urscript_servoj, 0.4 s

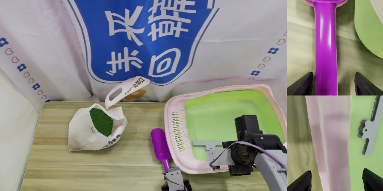R joints 2 83 59 -65 0 -96, 242 -300 131, 3 0 -100, 99 15 3, 59. L joints -81 136 98 -51 -36 -100, 167 -115 28, 59 7 -80, 28 -95 13, 50. Camera 71 -5 943, 45 3 -89, 6 -100 0
servoj([0.0407, 1.4434, 1.0320, -1.1311, -0.0001, -1.6798]) # right
rq_move(86) # right
servoj([-1.4142, 2.3681, 1.7182, -0.8941, -0.6343, -1.7412]) # left
rq_move(113) # left

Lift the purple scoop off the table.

servoj([0.0419, 1.4660, 1.0261, -1.1321, 0.0029, -1.6870]) # right
rq_move(85) # right
servoj([-1.3982, 2.3793, 1.6927, -0.8816, -0.6285, -1.7193]) # left
